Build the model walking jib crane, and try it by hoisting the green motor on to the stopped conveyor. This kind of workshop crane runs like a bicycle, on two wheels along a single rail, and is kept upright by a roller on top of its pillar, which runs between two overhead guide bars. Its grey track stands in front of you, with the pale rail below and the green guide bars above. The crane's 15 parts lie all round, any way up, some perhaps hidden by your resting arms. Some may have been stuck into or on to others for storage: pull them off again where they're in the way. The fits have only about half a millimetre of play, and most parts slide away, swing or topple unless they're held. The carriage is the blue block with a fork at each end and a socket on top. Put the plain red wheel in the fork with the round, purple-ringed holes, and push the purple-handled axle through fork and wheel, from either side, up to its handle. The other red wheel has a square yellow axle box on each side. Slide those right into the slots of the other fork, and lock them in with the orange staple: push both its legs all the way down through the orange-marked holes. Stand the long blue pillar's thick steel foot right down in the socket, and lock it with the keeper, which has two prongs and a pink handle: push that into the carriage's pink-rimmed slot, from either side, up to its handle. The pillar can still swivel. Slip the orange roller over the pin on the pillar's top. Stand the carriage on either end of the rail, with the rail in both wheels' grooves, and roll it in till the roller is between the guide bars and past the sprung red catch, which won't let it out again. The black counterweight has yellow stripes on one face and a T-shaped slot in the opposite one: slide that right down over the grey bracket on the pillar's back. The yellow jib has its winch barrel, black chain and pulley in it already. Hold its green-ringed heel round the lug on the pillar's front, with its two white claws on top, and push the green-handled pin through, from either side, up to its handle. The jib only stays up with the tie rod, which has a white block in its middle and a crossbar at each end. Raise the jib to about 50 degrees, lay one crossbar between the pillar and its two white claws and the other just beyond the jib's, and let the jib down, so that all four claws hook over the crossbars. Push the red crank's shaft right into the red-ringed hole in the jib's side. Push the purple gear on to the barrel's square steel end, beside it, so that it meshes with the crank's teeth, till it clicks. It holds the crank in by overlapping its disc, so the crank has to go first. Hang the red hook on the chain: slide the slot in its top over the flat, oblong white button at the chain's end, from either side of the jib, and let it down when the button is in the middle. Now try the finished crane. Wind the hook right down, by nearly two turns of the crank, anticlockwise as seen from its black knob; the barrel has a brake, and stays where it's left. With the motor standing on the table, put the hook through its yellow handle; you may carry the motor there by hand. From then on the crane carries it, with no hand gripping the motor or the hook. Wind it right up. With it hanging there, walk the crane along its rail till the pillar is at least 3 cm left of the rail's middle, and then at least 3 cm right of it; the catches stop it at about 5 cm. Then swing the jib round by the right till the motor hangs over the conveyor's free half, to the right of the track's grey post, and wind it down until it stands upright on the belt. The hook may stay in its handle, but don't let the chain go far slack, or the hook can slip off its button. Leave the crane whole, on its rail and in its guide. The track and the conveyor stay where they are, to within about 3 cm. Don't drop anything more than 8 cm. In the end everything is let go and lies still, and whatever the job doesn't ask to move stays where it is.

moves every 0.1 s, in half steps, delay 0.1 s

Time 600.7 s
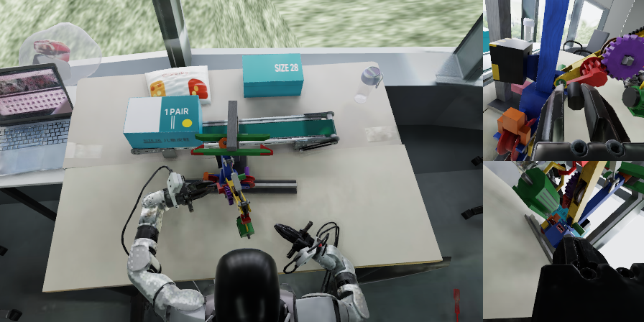C564 R521742318418478553551431551000e565736258 L476732344594499533532480408015e434720285

R523470491486528529500 L488500494501490497490
R525472490484528530500 L485498493499490498490
R524474488483530529500 L484498494500488500490
R522476490483530529500 L484498494500488500490
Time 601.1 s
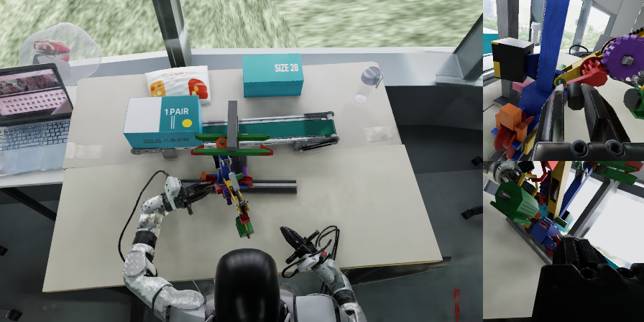C564 R525739315430473567568445548000e565736248 L474733344592497539537479410015e432720282

R520476491487526526500 L487498495502490499490
R519478492489522522500 L488498496502492499490
R516484491489518520500 L489498495500494500490
R508490494494512512500 L491498497
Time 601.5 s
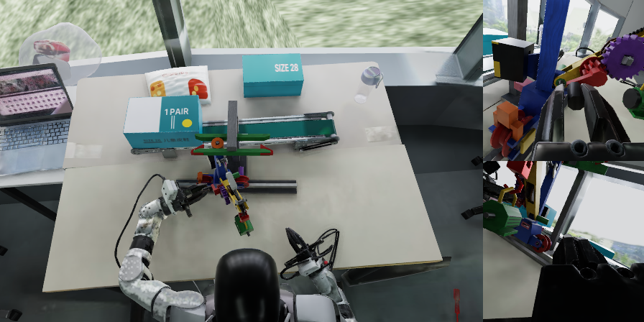C564 R528736314446470578582459541000e562735239 L472733343590497544543479412015e430720279

R508490494494512512500 L495498496
R510492493492512513500
R513490491490514514500
R512490492492514513500
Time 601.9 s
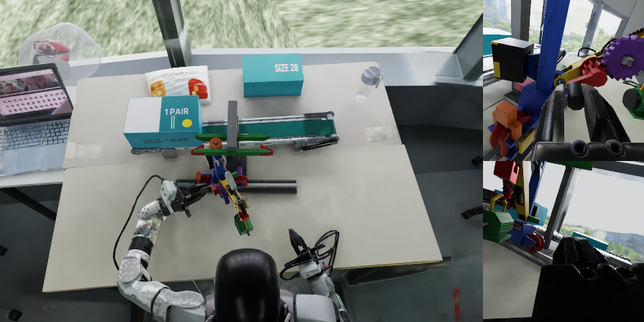C564 R530734313454470584587467536000e561734235 L471733343589497546544479413015e430720278

R505492494494508509500
R501496497498504504500
hold
hold
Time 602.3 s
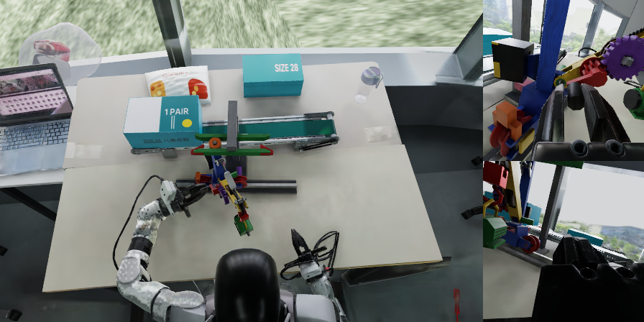C564 R531733312459470586590472533000e560733233 L471732343589497546545479413015e430720278

R498500497
R498500497
R498500497
R498502497
R498502497
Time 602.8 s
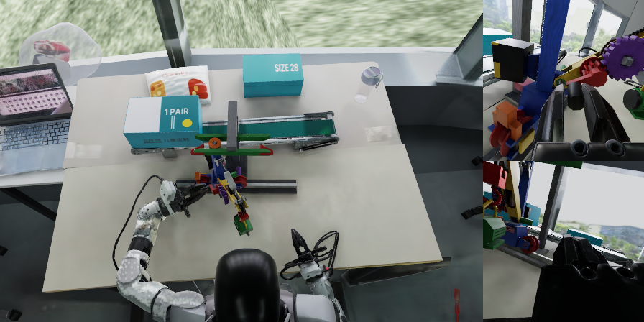C564 R531733312460470587590472533000e560733232 L471732343589497546545479413015e429719278

hold
hold
hold
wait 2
L506502498501494497490
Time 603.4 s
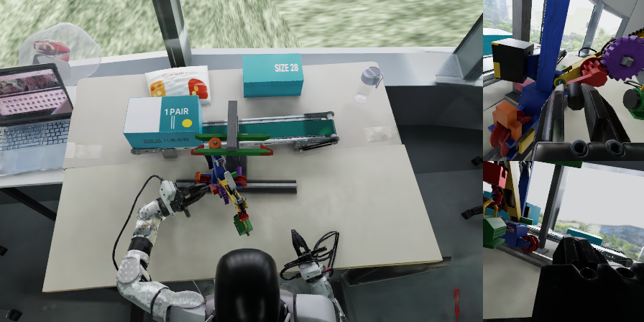C564 R531733312460471587590472532000e560733232 L471732343589497546545479413015e429720277

L512504496501490494490
L519502496501486494490
L524500496501484497490
L528500495499482498490
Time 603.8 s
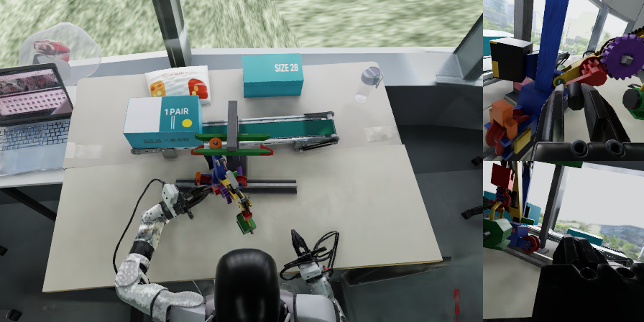C564 R531733312460471587590472533000e560733232 L473733342585495553551478417015e428720275

L533500494500480500490
L537500494502480499490
L539500493502480499490
L539502493502478499490
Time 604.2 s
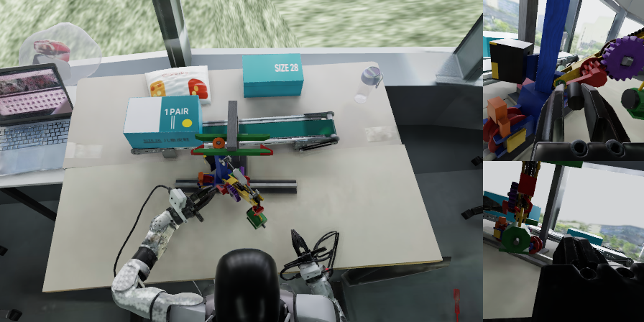C564 R531733312460471587590472533000e560733232 L477733342578495563560478423015e427720272

L541502493499476498490
L544502494499474498490
L546502493499476498490
L546502493501474497490
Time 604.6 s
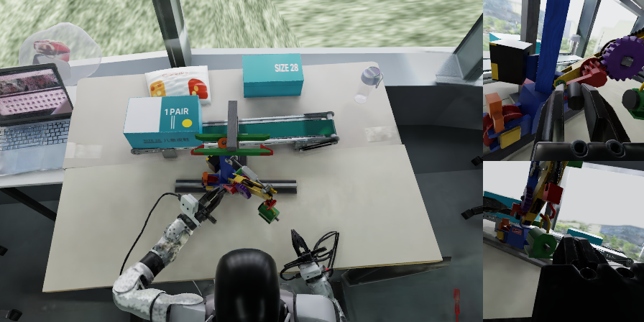C564 R531733312460471587590472533000e560733232 L483733342567495574572478434015e428722271

L544502494502474499490
L546502493500474500490
L546502493500474500490
L547502494500474500490
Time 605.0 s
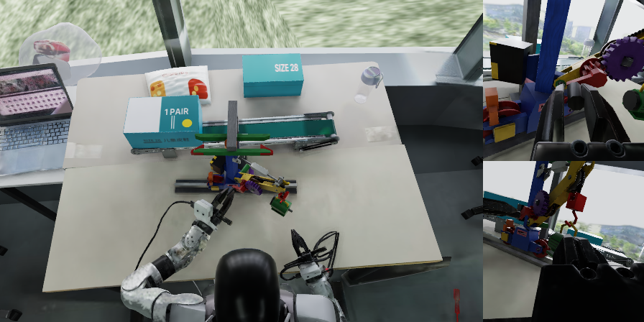C564 R531733312460471587590472533000e560733232 L489733342554495584582478447015e432727273

L547502494501474502490
L545500495501476502490
L543500495501476502490
L543502495501478502490
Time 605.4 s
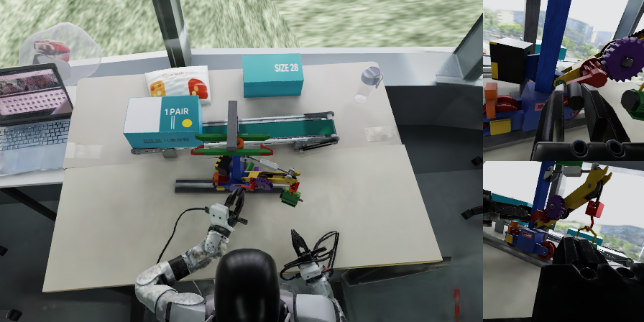C564 R531733312460471587590472533000e560733232 L496733342539495592589477461015e439734276

L541500496501478502490
L538500498501478502490
L534502496501480502490e555526506
L525502495502488503490e540520501
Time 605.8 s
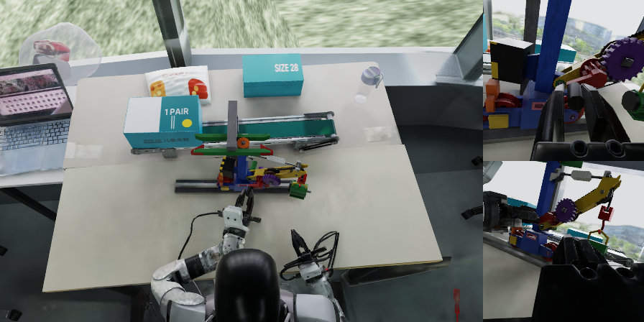C564 R531733312460471587590472533000e560733232 L502733342525495597594477475015e447738279

L523500494502490503490
L521500495501490502490
L522500497501488502490
L525500497501490502490
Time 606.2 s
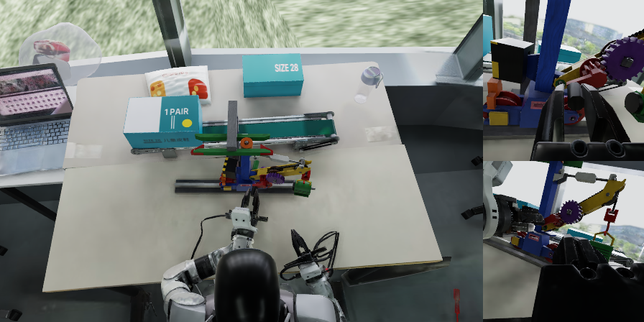C564 R531733312460471587590472533000e560733232 L505733343516495599596478483015e454741279

L527500496501490502490
L524500493
L520500491
L516500491
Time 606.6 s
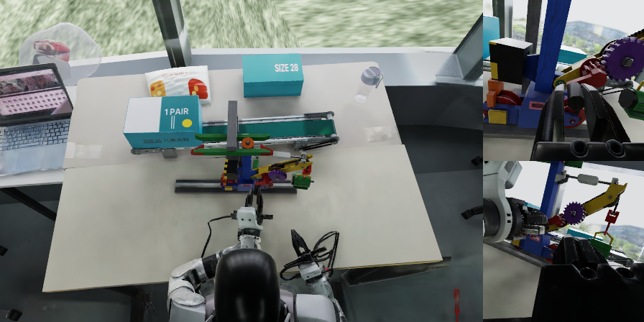C564 R531733312460471587590472533000e560733232 L506733343511495599597478488015e458741280

L516498491
L516498491
L516498491
L515500490
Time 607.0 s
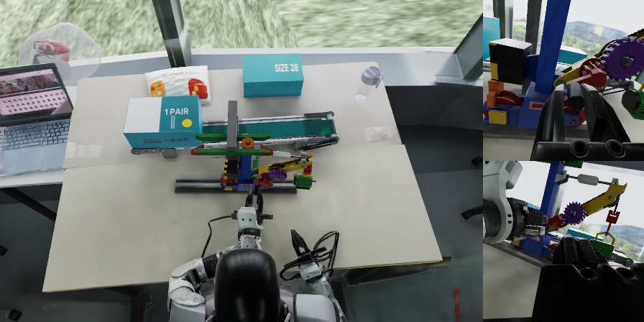C564 R531733312460471587590472533000e560733232 L506733343511495599597478488015e458741280

L515500490
L513498491
L512498492
L512498492
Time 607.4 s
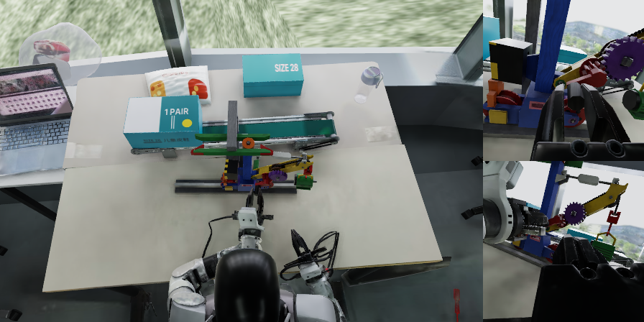C564 R531733312460471587590472533000e560733232 L506733343511495599597478488015e458741280

L512498492
L512498492
L510498493
L508498494
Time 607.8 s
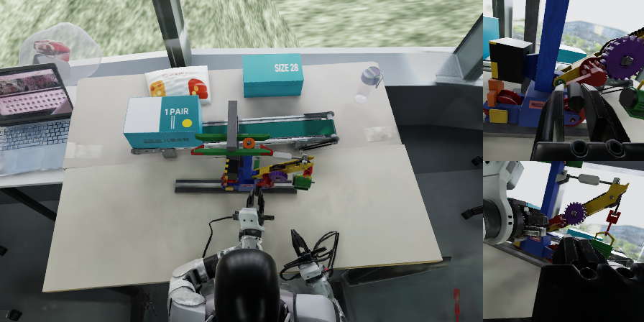C564 R531733312460471587590472533000e560733232 L507733343511495599597479488015e458741280

L505498497
L503498498
L503498498
L503498498
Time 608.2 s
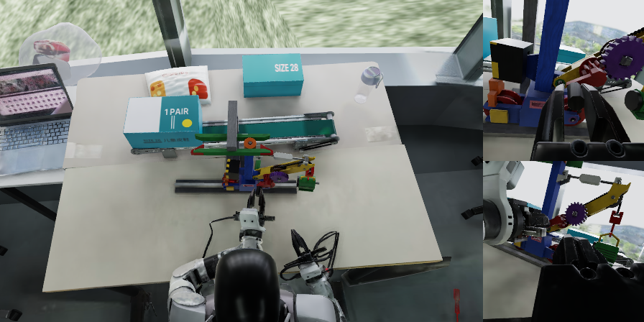C564 R531733312460471587590472533000e560733232 L507733342512495599597479487015e459741280

L503498498
L503498498
L503498498
hold
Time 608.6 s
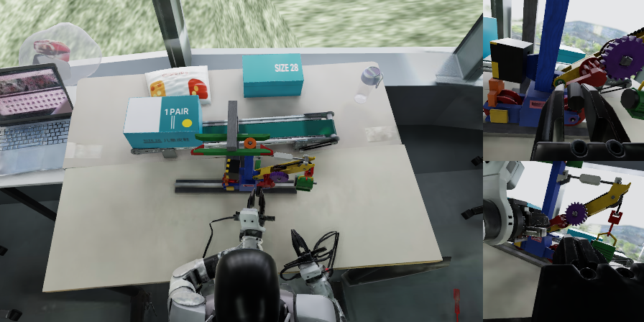C564 R531733312460471587590472533000e560733232 L508733342512495599597479487015e459742280

hold
hold
hold
hold
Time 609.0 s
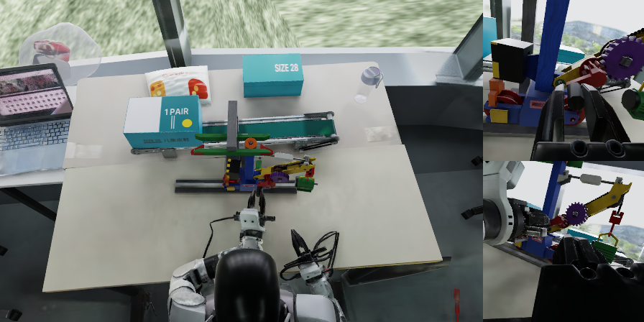C564 R531733312460471587590472533000e560733232 L508733342512495599597479487015e459742280

hold
hold
hold
hold
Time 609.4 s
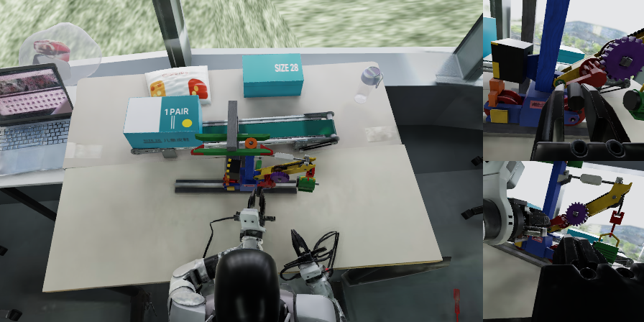C564 R531733312460471587590472533000e560733232 L508733342512494599597479487015e459742280

hold
hold
hold
hold
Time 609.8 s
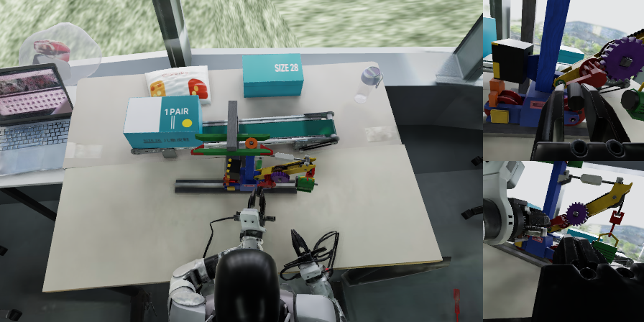C564 R531733312460471587590472533000e560733232 L508732342512494599597479487015e459742280

hold
hold
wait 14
L500500500500500500524
L500500500500500500524
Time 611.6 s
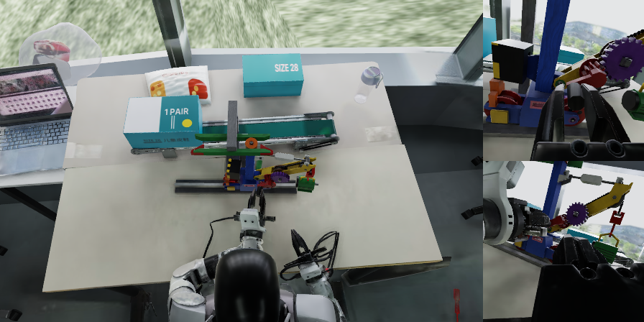C564 R531733312460471587590472533000e560733232 L508732342512494599597478487020e459742280

L500502500500498500518
L498504501
L497506502
L497508502
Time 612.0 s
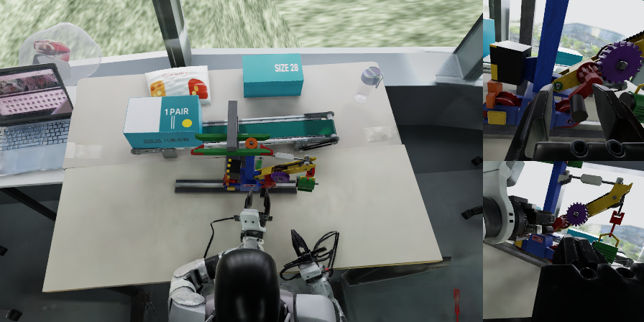C564 R531733312460471587590472533000e560733232 L508731342512493599596477486038e459742280

L497508502
L497506502
L497506502
L497506502
L498506501
L498506501
L497506502
L497506502
L498506501
L497506502
L497506502
L497506502
L497506502
L497506502
L497506502
L498506501
L498504501
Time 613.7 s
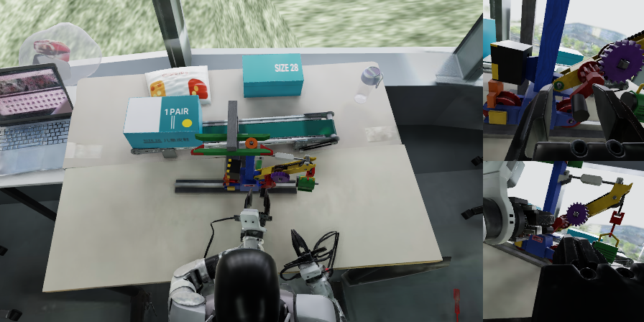C564 R531733312460471587590472533000e560733232 L508732342512493599597478487038e459742280

hold
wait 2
L491486480498502501500
L484470460
L465466449487510506500
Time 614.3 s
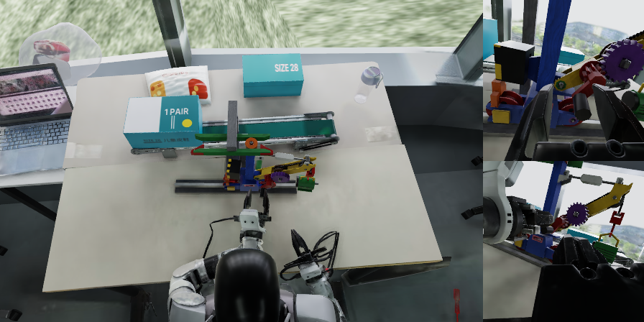C564 R531733312460471587590472533000e560733232 L507731341511494599597479488038e457741280

L448478453477516513500
L457488469480512509500
L461494476477516509500
L450502481472516512500
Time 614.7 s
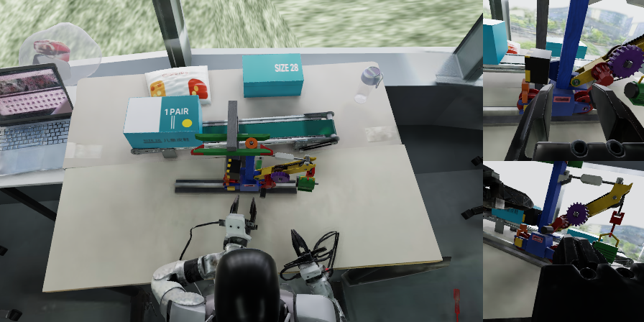C564 R531733312460471587590472533000e560733232 L499728334518505598597484483038e445736278

L433506481466518518500
L436506478465522517500
L435508480464522515500
L436506478466520514500e433396442
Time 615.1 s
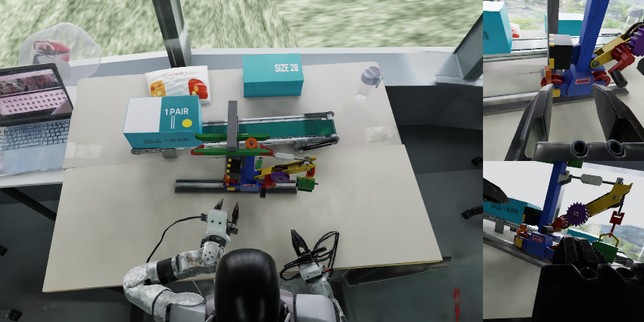C564 R531733312460471587590472533000e560733232 L486730331525527593597493476038e431723274

L438502480466520511500e451388437
L437500483467520513500
L433498488469518514500
L433496491470516513500
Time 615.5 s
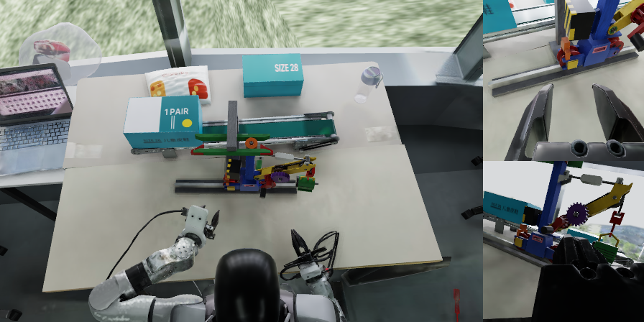C564 R531733312460471587590472533000e560733232 L473733327531550580594498465038e422702263

L460490499483510507500
L463488503488508504500
L464494501486510505500
L447500500484506511500e511474485
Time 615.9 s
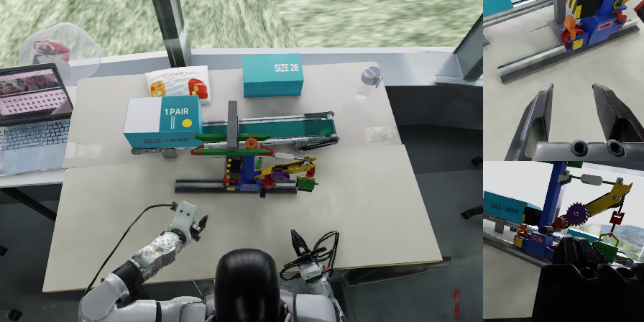C564 R531733312460471587590472533000e560733232 L466733324535563569590499456038e425684258

L462500502487502506500e498504490
L463506499487502506500
L461512496487500509500
L462504502491500508500
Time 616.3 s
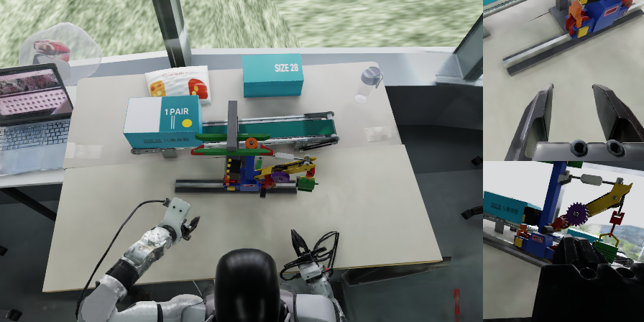C564 R531733312460471587590472533000e560733232 L461733323536570562588498452038e426681257

L466498504494500509500e495512496
L469496504494500509500e491516497
L468502503493500507500
L464510498488498508500
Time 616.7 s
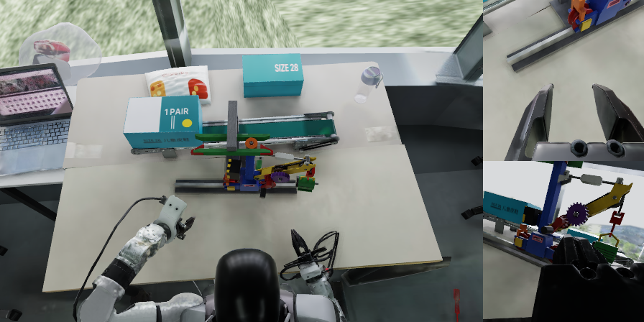C564 R531733312460471587590472533000e560733232 L458733322535573558586499449038e425683256

L472500502495498506500
L482496505
L486492507
L487492509
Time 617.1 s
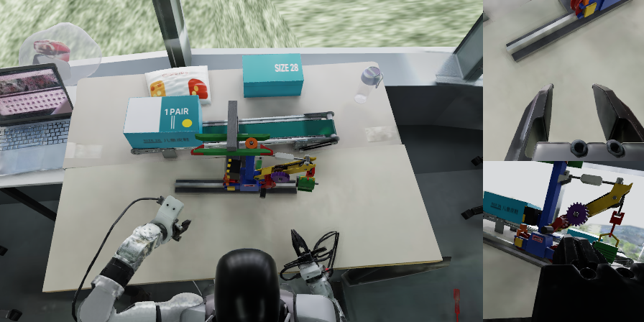C564 R531733312460471587590472533000e560733232 L456735321534577554585499448038e425683256

L488492508
L487492509
L487492509
L487492509
L488492508
L488492508
L488492508
L488492508
L488492508
L491494508
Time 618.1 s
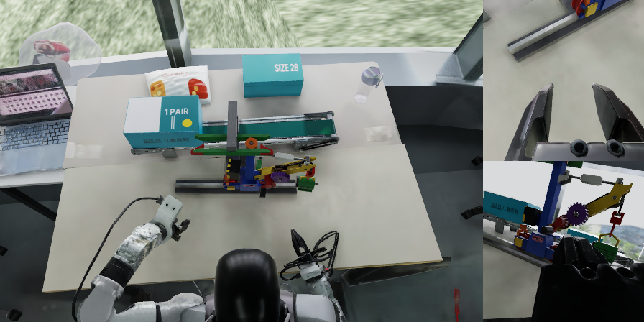C564 R531733312460471587590472533000e560733232 L455735322533577554586499448038e425683256

L495496506
L497498502
hold
hold
